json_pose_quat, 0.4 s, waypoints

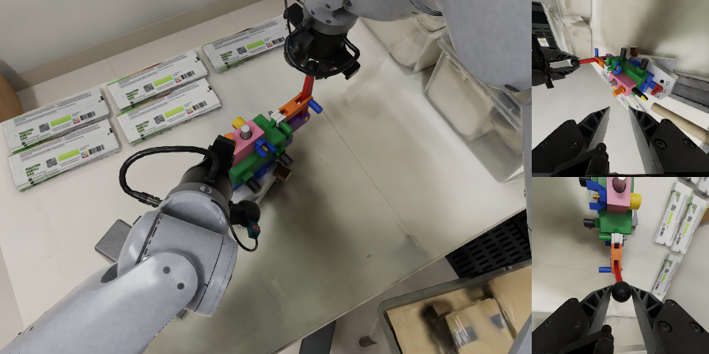R 531 -282 217, 21 -2 -98, 95 26 20, 27. L 438 -59 237, 69 -41 -60, -29 60 -75, 28. Camera 117 23 809, 41 -21 -89, -47 -89 0
{"right": {"position": [0.531, -0.282, 0.217], "rotation": [0.090, 0.606, 0.789, 0.055], "gripper": 0.027}, "left": {"position": [0.438, -0.059, 0.237], "rotation": [0.288, -0.291, 0.846, -0.342], "gripper": 0.028}}

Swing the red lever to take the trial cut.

{"right": {"position": [0.532, -0.288, 0.214], "rotation": [0.073, 0.607, 0.788, 0.068], "gripper": 0.000}, "left": {"position": [0.410, -0.101, 0.209], "rotation": [0.284, -0.255, 0.874, -0.301], "gripper": 0.029}}
